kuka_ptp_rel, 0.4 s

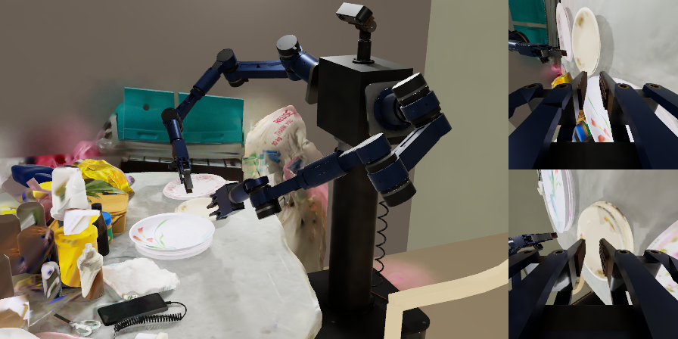R joints 151 -37 70 -12 52 -19, 493 -207 83, -1 81 -59, -3 -59 -81, 19. L joints 25 47 -85 16 -21 5, 480 46 99, 16 -82 -56, -9 55 -83, 17. Camera 935 1678 851, -32 -88 -34, -94 34 0

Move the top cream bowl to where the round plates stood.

R: PTP_REL {A1 -0.54, A2 3.10, A3 3.23, A4 -1.05, A5 -0.45, A6 -0.21}
R: GRIP(20.9)
L: PTP_REL {A1 0.82, A2 1.99, A3 -1.06, A4 -1.20, A5 2.68, A6 1.06}
L: GRIP(18.8)
